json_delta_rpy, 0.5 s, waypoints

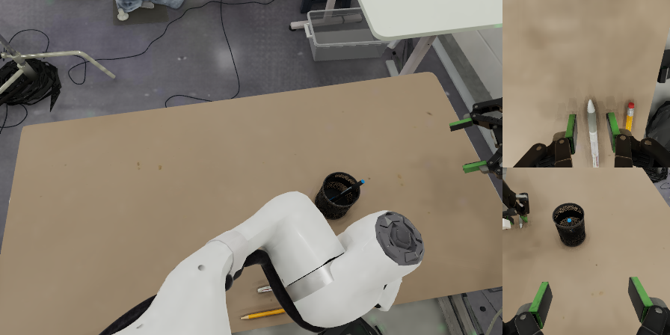R 465 -442 202, 15 78 -61, 98 -18 1, 82. L 289 -145 24, 0 14 -99, -100 0 0, 35. Camera 228 -1 752, 43 -7 -90, -16 -99 0

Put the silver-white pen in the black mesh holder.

{"right": {"position": {"x": 0.0, "y": 0.1, "z": 0.0}}, "left": {"position": {"x": 1.0, "y": -0.4, "z": -9.4}, "rotation": {"roll": -0.4, "pitch": -0.1, "yaw": -0.4}, "grip": 0.00}}
